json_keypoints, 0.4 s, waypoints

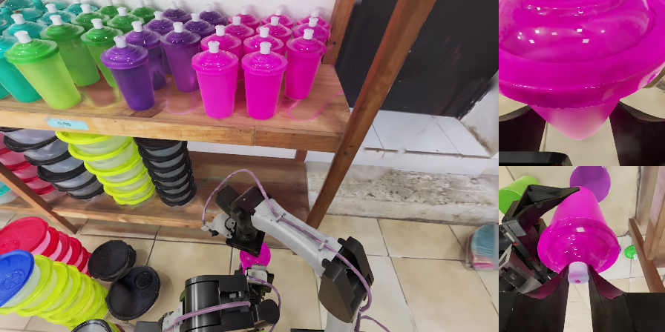R 220 2 137, -3 4 -100, 97 -25 -4, 21. L 210 3 15, 99 -4 -15, -5 -100 -2, 70. Camera -55 33 849, 66 0 -75, 4 -100 3
{"right": {"points": [223.7, -3.1, 256.4, 199.8, 7.3, 137.5, 239.3, -2.9, 135.7]}, "left": {"points": [91.9, 8.4, 32.7, 208.3, -41.8, 14.1, 212.6, 47.9, 15.6]}}

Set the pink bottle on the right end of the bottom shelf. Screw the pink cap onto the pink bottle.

{"right": {"points": [225.5, -4.6, 256.4, 209.6, 12.4, 137.7, 230.6, -9.2, 135.6]}, "left": {"points": [92.2, 9.1, 32.4, 210.0, -19.5, 14.9, 211.8, 29.4, 15.6]}}
